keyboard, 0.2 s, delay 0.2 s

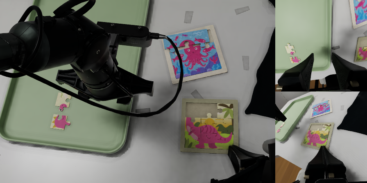R 79 694 149, -42 59 69, 90 36 24, 0. L -134 648 252, 0 100 3, 98 1 -19, 45. Camera 709, -13 92 37, 99 14 0

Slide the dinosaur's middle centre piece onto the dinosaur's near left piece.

R> s1 L> d51 f8 s2 k1 q1 j1
